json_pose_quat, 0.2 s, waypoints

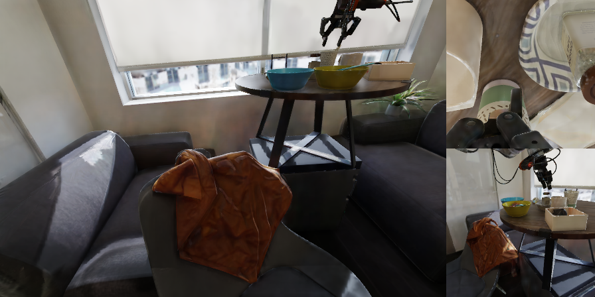R 710 -338 146, 32 -18 -93, 62 79 6, 54. Camera 178 525 147, 77 -42 -48, -51 -86 -6
{"arm": {"position": [0.710, -0.338, 0.146], "rotation": [0.186, 0.326, 0.926, -0.033], "gripper": 0.054}}

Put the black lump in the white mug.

{"arm": {"position": [0.581, -0.466, 0.114], "rotation": [0.080, 0.433, 0.895, 0.068]}}
